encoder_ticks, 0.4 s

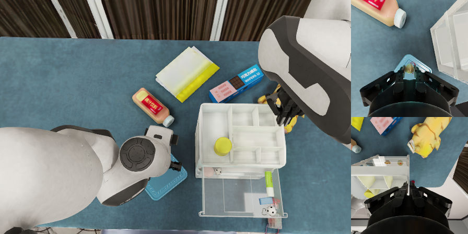R joints 13 1 -14 -123 -2 103 -50, 445 -267 241, -35 -2 -94, 7 -100 0, 5. L joints -25 11 -1 -160 24 182 -85, 347 39 29, 15 -9 -98, -17 -98 7, 25. Camera 184 -22 852, 37 4 -93, 9 -100 -1
2193,2055,1887,647,2030,3225,1482,5,1766,2179,2039,224,2322,4123,1078,25

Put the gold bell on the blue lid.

2193,2055,1887,647,2030,3225,1482,0,1751,2182,2046,232,2320,4120,1074,0
